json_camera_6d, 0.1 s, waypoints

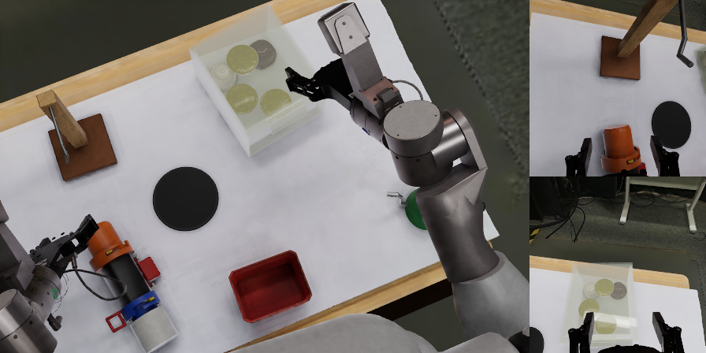R 72 -164 1043, -43 -48 76, 85 -51 15, 70. L -294 86 1087, 1 -39 92, 87 -45 -20, 70. Camera 1214, 0 -26 -97
{"right": {"position": [0.072, -0.164, 1.043], "rotation": [-0.313, -0.713, -0.628, 0.848, -0.507, 0.153], "gripper": 0.070}, "left": {"position": [-0.294, 0.086, 1.087], "rotation": [-0.496, -0.804, -0.329, 0.868, -0.453, -0.203], "gripper": 0.070}}

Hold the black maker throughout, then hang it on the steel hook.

{"right": {"position": [0.072, -0.164, 1.043], "rotation": [-0.313, -0.713, -0.628, 0.848, -0.507, 0.153], "gripper": 0.070}, "left": {"position": [-0.288, 0.102, 1.104], "rotation": [-0.506, -0.804, -0.311, 0.862, -0.463, -0.206], "gripper": 0.070}}
